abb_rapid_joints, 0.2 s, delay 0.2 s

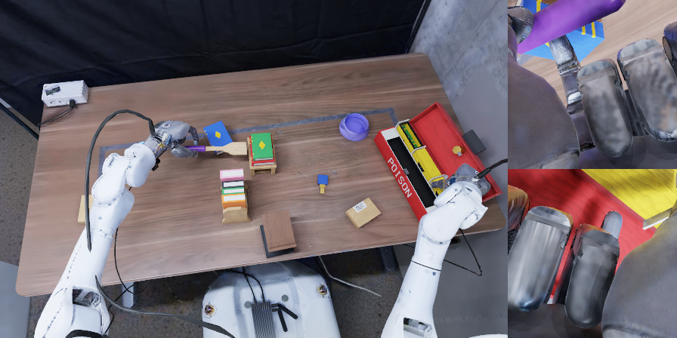R joints -60 5 27 -119 -103 -29 60, 420 -554 93, 11 1 -99, -15 99 -1, 50, tips -57 -135 241, -53 -195 241, -25 -147 137, -3 -149 134, 15 -155 126. L joints 23 43 38 -81 27 -7 -27, 662 162 108, -2 -22 -98, 100 -3 -1, 14, tips -67 155 224, -70 181 226, -35 153 129, -16 156 127, 5 164 120. Camera 117 77 1038, 43 -8 -90, -18 -98 0
T_ROB_R: MoveAbsJ [-60.1,4.6,27.5,-119.4,-103.0,-28.7,60.2], vmax, fine, tool0;
T_ROB_R: g_MoveTo 50.2;
T_ROB_R: Set_thumb [-57.3,-135.0,240.6];
T_ROB_R: Set_index [-53.3,-195.3,241.0];
T_ROB_R: Set_middle [-24.5,-146.6,136.6];
T_ROB_R: Set_ring [-3.3,-148.8,133.8];
T_ROB_R: Set_little [14.9,-154.9,126.1];
T_ROB_L: MoveAbsJ [22.8,43.3,37.9,-80.6,27.4,-6.9,-27.5], vmax, fine, tool0;
T_ROB_L: g_MoveTo 14.3;
T_ROB_L: Set_thumb [-66.7,155.4,224.0];
T_ROB_L: Set_index [-69.7,181.0,226.4];
T_ROB_L: Set_middle [-34.6,152.9,128.6];
T_ROB_L: Set_ring [-15.7,155.6,126.9];
T_ROB_L: Set_little [5.1,163.9,119.7];

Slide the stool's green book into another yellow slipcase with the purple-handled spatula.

T_ROB_R: MoveAbsJ [-60.6,5.2,27.7,-117.8,-101.9,-28.9,57.8], vmax, fine, tool0;
T_ROB_R: g_MoveTo 52.8;
T_ROB_R: Set_thumb [-57.2,-135.2,240.5];
T_ROB_R: Set_index [-53.2,-195.0,241.0];
T_ROB_L: g_MoveTo 0.0;
T_ROB_L: Set_thumb [-67.0,154.6,224.4];
T_ROB_L: Set_index [-69.4,180.4,226.2];
